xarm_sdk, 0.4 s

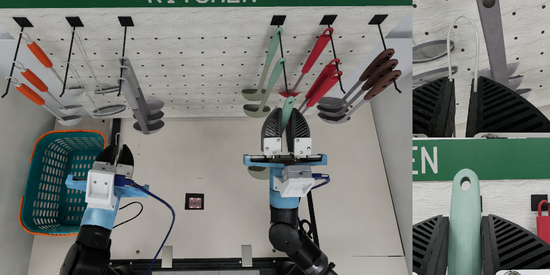R 362 -166 529, 91 -1 41, -1 -100 -1, 20. L 325 195 422, 95 -7 -31, -13 -98 -18, 9. Camera 148 4 1021, 32 -2 -95, -2 -100 1
right.set_servo_cartesian([361.7, -165.6, 529.4, -1.4, -65.9, -179.1])
right.set_gripper_position(174)
left.set_servo_cartesian([324.6, 195.0, 422.2, -150.1, -68.8, -35.7])
left.set_gripper_position(84)

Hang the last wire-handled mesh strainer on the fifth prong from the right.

right.set_servo_cartesian([361.6, -165.5, 529.3, -1.3, -65.8, -179.2])
right.set_gripper_position(0)
left.set_servo_cartesian([346.4, 256.2, 489.9, -167.9, -84.1, -6.1])
left.set_gripper_position(0)
